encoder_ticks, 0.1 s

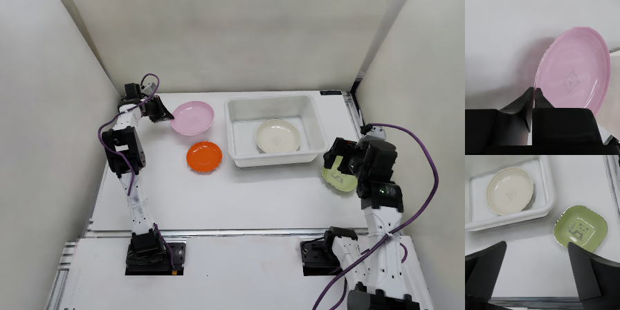R joints -10 42 50 -39 -9 7, 248 -315 246, 86 1 -50, -9 -98 -18, 87. L joints 11 141 117 -32 37 -12, 575 308 68, 57 -51 -64, -2 -79 61, 3. Camera -178 31 967, 52 0 -85, -1 -100 -1
1934,2523,2613,1605,1943,2128,87,2174,3647,3383,1687,2469,1913,3

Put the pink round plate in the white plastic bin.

1934,2523,2613,1605,1943,2128,87,2172,3639,3375,1695,2465,1912,0
